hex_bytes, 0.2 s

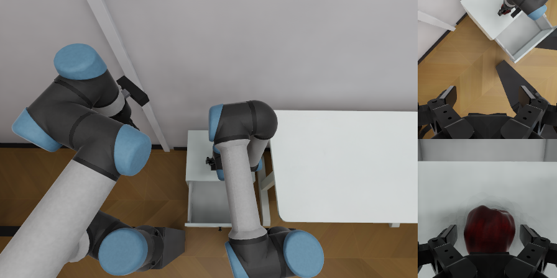R 63 1252 395, 0 100 -1, -100 0 0, 85. L -231 582 279, 1 100 -2, 73 -2 -68, 85. Camera 983, 1 91 41, 100 -1 0

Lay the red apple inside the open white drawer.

8028077FC7FF7EF802799800800800800800800004
